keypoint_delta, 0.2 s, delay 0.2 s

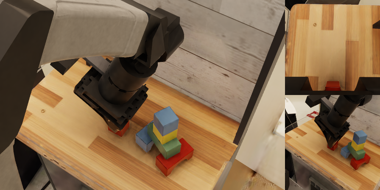R -42 584 363, -37 91 20, 52 2 85, 25. Camera 606, 0 81 59, 100 0 0

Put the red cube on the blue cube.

R498445496519500534495497490
